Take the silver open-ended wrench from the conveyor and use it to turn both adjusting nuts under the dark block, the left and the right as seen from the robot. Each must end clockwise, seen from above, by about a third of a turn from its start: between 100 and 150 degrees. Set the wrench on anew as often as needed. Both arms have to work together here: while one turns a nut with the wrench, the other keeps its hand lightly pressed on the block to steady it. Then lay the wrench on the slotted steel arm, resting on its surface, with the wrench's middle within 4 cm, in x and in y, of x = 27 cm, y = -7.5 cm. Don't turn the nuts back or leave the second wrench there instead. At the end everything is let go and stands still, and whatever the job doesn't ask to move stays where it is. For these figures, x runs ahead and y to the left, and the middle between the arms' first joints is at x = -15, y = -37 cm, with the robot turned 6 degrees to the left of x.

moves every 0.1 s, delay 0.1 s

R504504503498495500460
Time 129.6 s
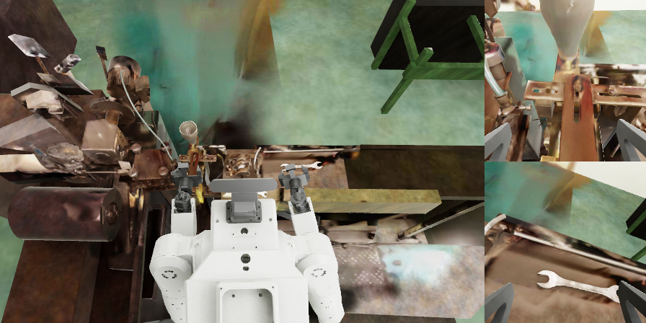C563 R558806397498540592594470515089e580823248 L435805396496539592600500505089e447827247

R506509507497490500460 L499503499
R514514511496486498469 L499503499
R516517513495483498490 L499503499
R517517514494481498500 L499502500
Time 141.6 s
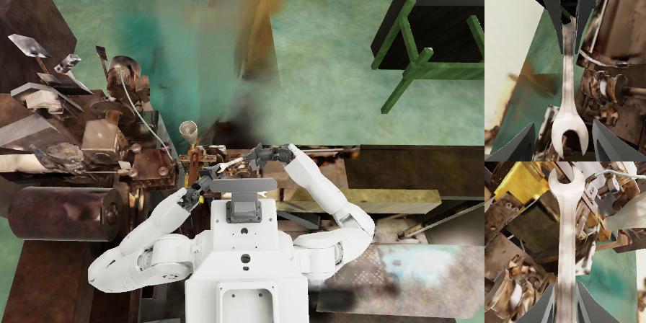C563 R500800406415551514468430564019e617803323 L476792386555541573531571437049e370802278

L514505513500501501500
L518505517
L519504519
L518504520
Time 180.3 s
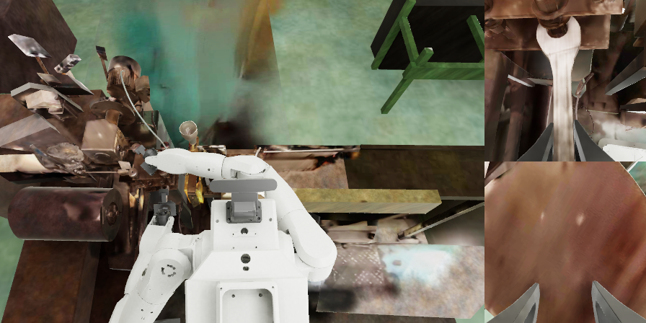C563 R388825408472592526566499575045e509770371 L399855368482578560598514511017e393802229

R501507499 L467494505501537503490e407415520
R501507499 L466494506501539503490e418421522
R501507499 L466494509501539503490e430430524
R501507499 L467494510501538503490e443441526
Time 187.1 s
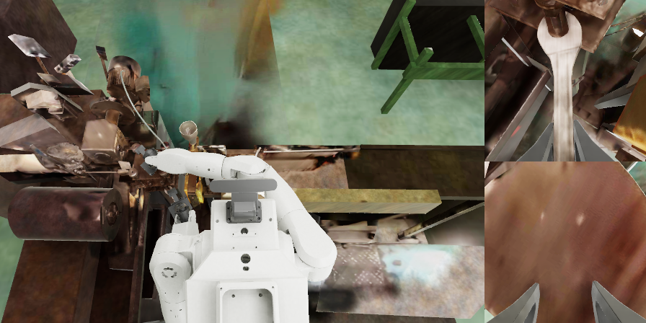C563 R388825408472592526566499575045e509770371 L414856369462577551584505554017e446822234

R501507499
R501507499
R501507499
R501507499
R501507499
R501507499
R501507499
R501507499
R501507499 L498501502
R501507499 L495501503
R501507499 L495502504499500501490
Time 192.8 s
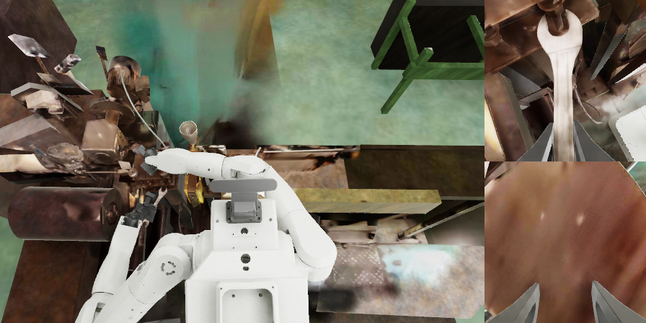C563 R388825408472592526566499575045e509770371 L386857365518579559592508462017e377787228

R501508499 L510498491501488499490e539522482
R501507499 L507498496501494498490
R501507499 L504499498501495499490
R501507499 L502498499500494500490
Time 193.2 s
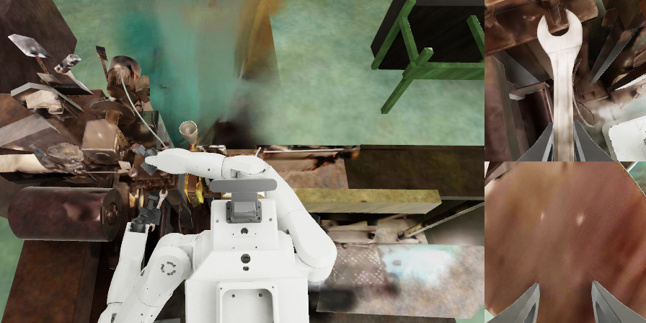C563 R388825408472592526566499575045e509770371 L389857362510578562597507475017e391795221

R501507499 L506497499501494499490
R501507499 L508499497501494499490e526514494
R501507499 L507500497500494500490e527514495
R501507499 L507500498500495499490
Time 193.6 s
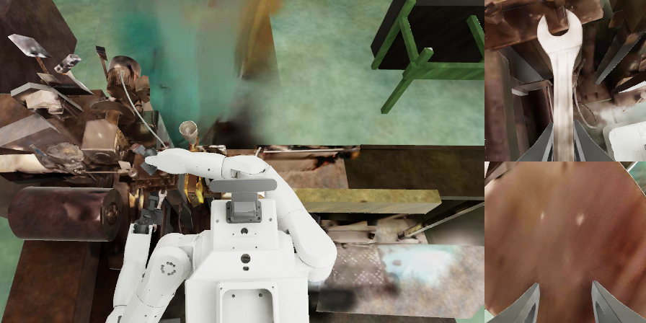C563 R388825408472592526566499575045e509770371 L391857361505578562598508482017e397798220

R501507499 L504499500500497499490
R501507499 L499498502
R501507499 L498498503
R501507499 L499499502
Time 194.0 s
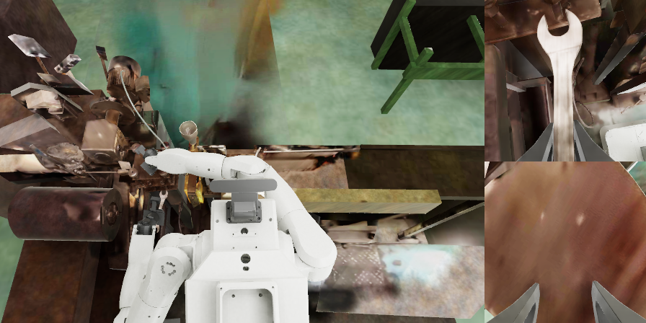C563 R388825408472592526566499575045e509770371 L393857360503578562599507486017e402800219

R501507499 L499499501
R501507499
R501507499
R501507499
R501507499
R501507499
R501507499 L500495497505500499490
R501507499 L502490494510499498490
R501507499 L503489490512499498490
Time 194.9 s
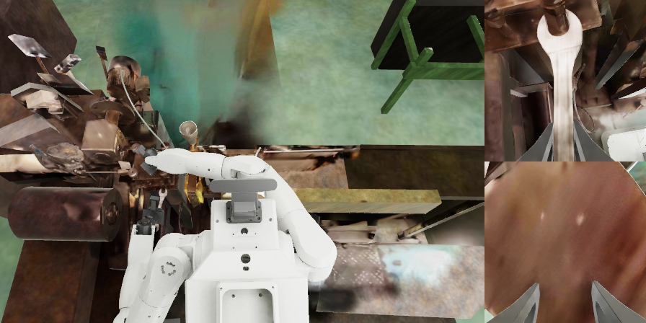C563 R388825408472592526566499575045e509770371 L392854361503574567599508486017e403800218

R501507499 L507493486510499497490e538500478
R501507499 L505497490505499498490e529503487
R501507499 L501498496503498499490
R501507499 L502499500
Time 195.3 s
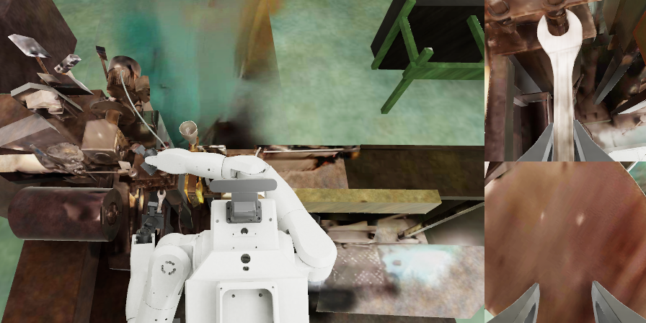C563 R388825408472592526566499575045e509770371 L393852357503567575599507489017e413800211

R501507499 L502498501
R501507499
R501507499
R501507499
R501507499
R501507499
R500493499501500501500 L501492499
R500479498501499502500 L502484498
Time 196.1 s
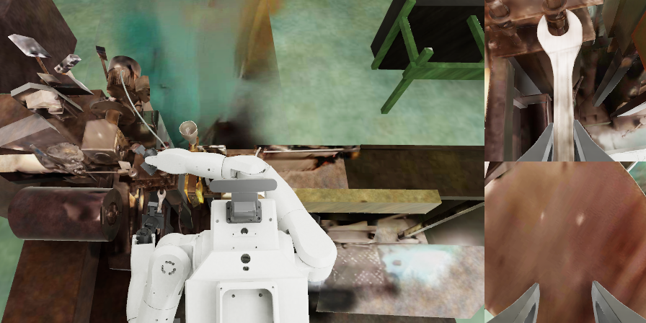C563 R388824408472592526566499575045e509770371 L394851358504566575599507489017e414800211

R500458499502498503500 L502474496
R500500500500500500500 L500500500
R500500500 L500500500
R504506506502502498500
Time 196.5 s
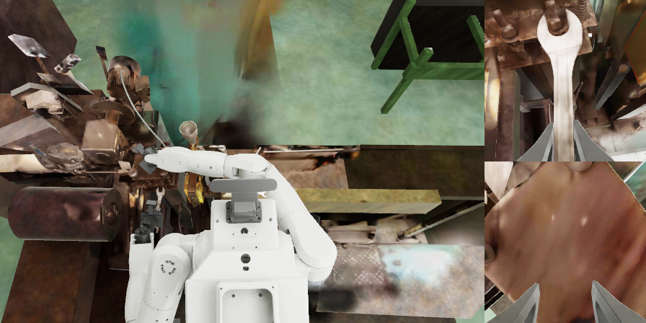C563 R389822409472592528567497574045e511769372 L394847357504566575599506489017e413798210

R499497497 L499494500
R498495499
R499495502
R499495502
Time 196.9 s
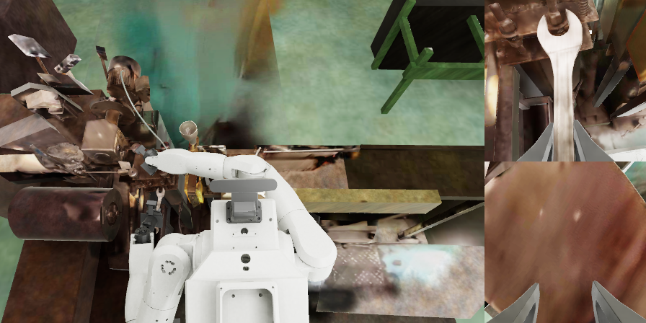C563 R389823407472592527566498575045e510770372 L394845357503566575599507489017e413798210

R499496503
R499496502
R499497501
R500498501
hold
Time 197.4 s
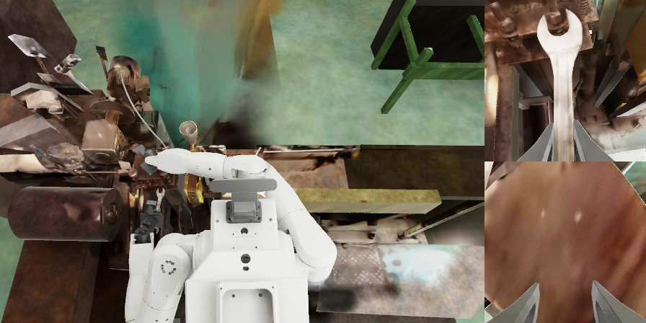C563 R389822407472592527566498575045e510770372 L394845357504566575599507489017e413798210

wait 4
R499497501
R499494501
R499493501e501480509
R499493500e501474511
R499489503
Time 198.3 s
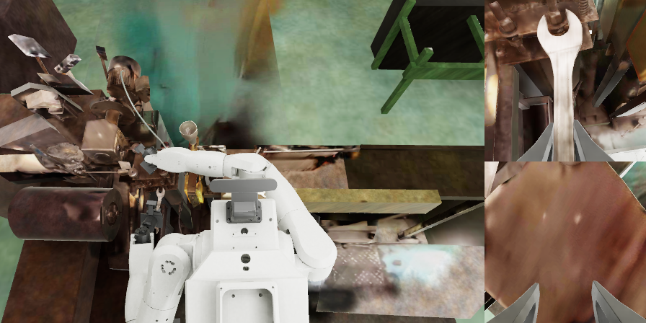C563 R389821407472592526566499575045e510767373 L394845357504566575599507489017e413798210

R497487503
R498492500e499484506
R499495499e499483506
R499491502
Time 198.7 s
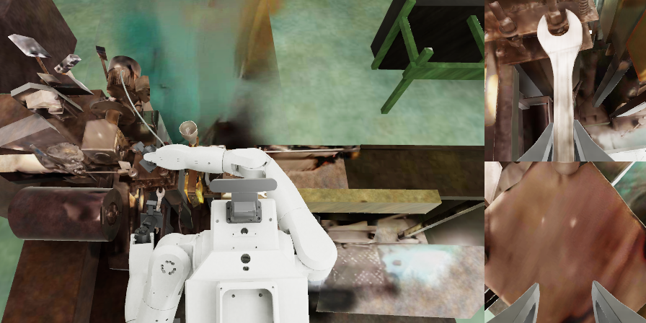C563 R389818408472592526566499575045e510760376 L394845357504566575599507489017e413798210

R497489502
R498495499
R498500497
R499501497
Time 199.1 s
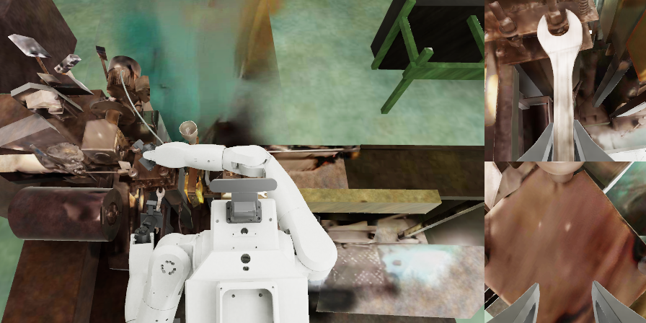C563 R389815410472592528566498575045e510757377 L394845357504566575599507489017e413798210

R499501497
R498501497
R499501498
R499501498
R499501498
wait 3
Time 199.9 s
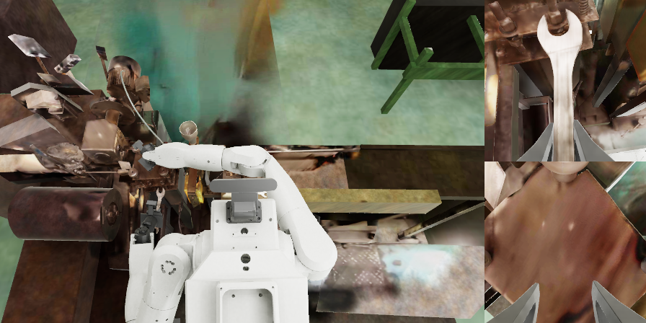C563 R388815409472592527566498575045e510757377 L394845357504566575599507489017e413798210

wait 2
R500486500500500502500 L502492499
R500471499501500503500 L503484498
R505454498503499505500 L505472497502501500490e517503495
R513445503505499505500 L506468495e523505495
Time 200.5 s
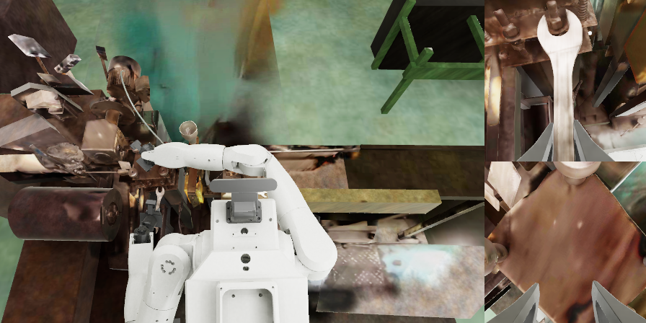C563 R387808406469591527565500576045e512755378 L394841357504566575599507488017e414798209

R527460505504500504500e536467521 L506472496502498499490
R535476507503501503500e541469520 L508476499502499498490
R540483509504501502500 L507477500502500498490
R528488508503501502500 L504485500e519510503
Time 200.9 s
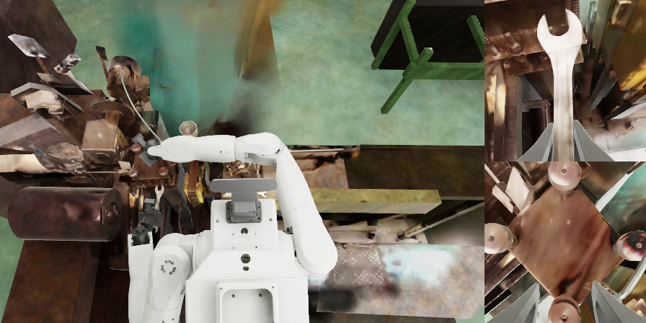C563 R398792406463587532565500576045e525745385 L397829355505564577599505490017e422800208

R527492504 L505486500501499498490e525514506
R531490501502500502500e534484508 L507483502502496497490
R536488499502500503500e542481508 L509477504503497497490
R530488509503501502500 L507483503502499498490
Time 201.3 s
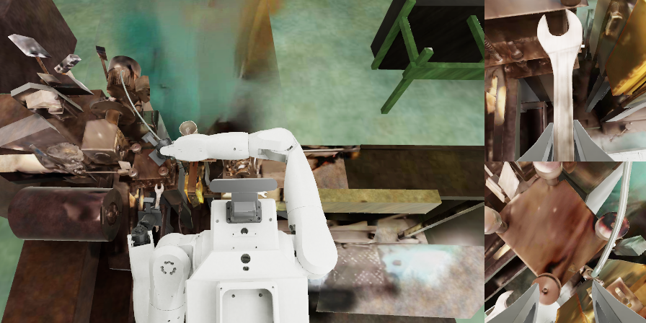C563 R407790405460586532564501577045e536742388 L399824355505563577600502492017e428803210

R530492510503502502500 L505484503501498498490e516511508
R533493505502501502500 L507483502501497496490e521514510
R537492497501500502500e540490502 L510477505503496495490
R528494503e530488501 L508484504503498497490
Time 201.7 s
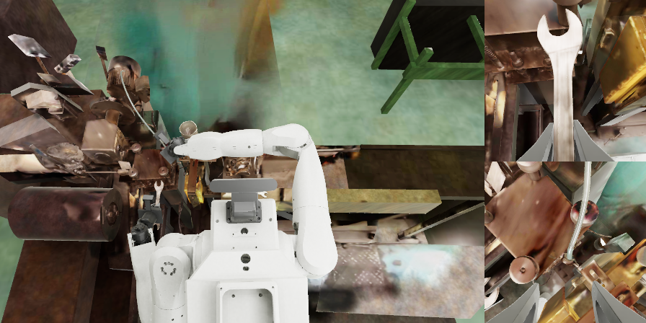C563 R420786406458584535565501576045e551738390 L402817355505562578600497496017e433806213

R529491507503501502500 L506484503502498498490
R532491504503501502500 L507482503502497496490
R539494498501500502500 L510477505503497496490
R529495504 L508484504502498497490
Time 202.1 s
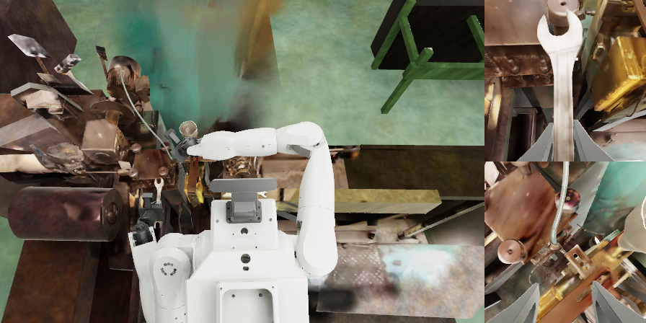C563 R430784406456582537565500576045e562736390 L404811356505560580600494499017e436809215

R529494506502501502500 L508486506502498497490
R532492504503501502500 L509485507501496497490
R538492499502500503500 L513481509502497497490e451484491
R530494505 L514486506e460486493
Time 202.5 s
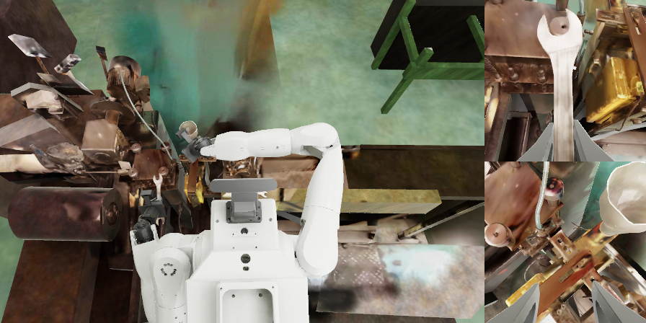C563 R444781406454580539565500576045e576735388 L407805359503558582599487506017e433809216

R530494505502501501500 L512489508500500499490
R532492503502501502500 L511490513501497498490
R537491499502500503500 L516489516501498498490
R530494504 L512489513e471499511
